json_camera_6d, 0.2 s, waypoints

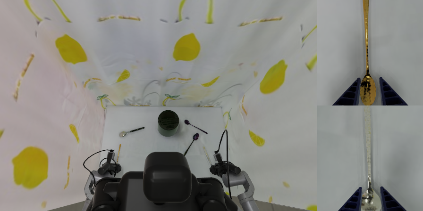R 384 411 1168, -11 2 99, 96 -24 11, 26. L -301 411 1178, 4 2 100, 100 8 -4, 28. Camera 1299, 1 -41 -91
{"right": {"position": [0.384, 0.411, 1.168], "rotation": [-0.238, -0.971, -0.003, 0.965, -0.237, 0.114], "gripper": 0.026}, "left": {"position": [-0.301, 0.411, 1.178], "rotation": [0.082, -0.997, 0.016, 0.996, 0.081, -0.040], "gripper": 0.028}}

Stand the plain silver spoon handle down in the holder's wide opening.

{"right": {"position": [0.381, 0.418, 1.182], "rotation": [-0.246, -0.969, 0.001, 0.963, -0.245, 0.116], "gripper": 0.027}, "left": {"position": [-0.300, 0.411, 1.178], "rotation": [0.086, -0.996, 0.017, 0.996, 0.085, -0.041], "gripper": 0.027}}
